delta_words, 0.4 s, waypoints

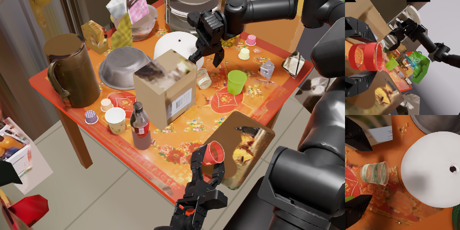R 129 839 911, -5 99 10, 89 0 45, 100. L 129 830 516, 29 -2 96, 73 66 -20, 67. Camera 921, 0 78 63, 100 0 0

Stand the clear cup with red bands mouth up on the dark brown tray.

R away 1 tipaway 0 open 1 L right 56 down 2 near 1 tipnear 5 ccw 2 tipright 26 close 2
